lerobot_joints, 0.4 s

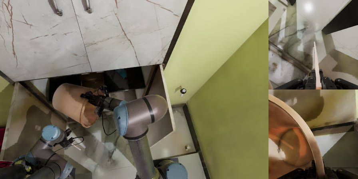R joints 107 -45 121 -230 -46 82, 492 171 1054, 43 84 -32, 29 21 93, 10. L joints 53 -100 163 -153 -86 -76, 260 306 936, 6 5 -100, -64 77 0, 9. Camera 52 -32 2183, 38 -10 -92, -9 -99 7
{"right_j1.pos": 106.8, "right_j2.pos": -45.4, "right_j3.pos": 121.3, "right_j4.pos": -229.8, "right_j5.pos": -46.3, "right_j6.pos": 81.6, "right_grip.pos": 12, "left_j1.pos": 52.9, "left_j2.pos": -100.5, "left_j3.pos": 162.6, "left_j4.pos": -152.9, "left_j5.pos": -85.7, "left_j6.pos": -76.4, "left_grip.pos": 10}

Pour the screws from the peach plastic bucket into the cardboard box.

{"right_j1.pos": 107.3, "right_j2.pos": -44.9, "right_j3.pos": 120.4, "right_j4.pos": -231.7, "right_j5.pos": -48.1, "right_j6.pos": 84.3, "right_grip.pos": 0, "left_j1.pos": 52.9, "left_j2.pos": -100.5, "left_j3.pos": 162.6, "left_j4.pos": -152.9, "left_j5.pos": -85.7, "left_j6.pos": -76.4, "left_grip.pos": 0}
